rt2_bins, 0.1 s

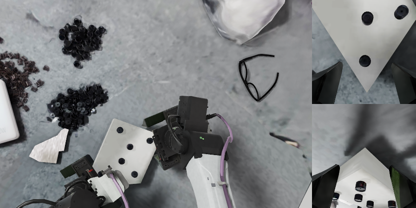R 346 -78 27, 12 2 -99, -75 -65 -10, 87. L 209 34 35, 59 -45 -67, -61 -79 0, 86. Camera 285 110 749, 21 -22 -95, 29 -92 28

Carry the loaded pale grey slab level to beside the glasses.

0 128 128 128 128 128 128 0 128 128 128 128 128 128 0
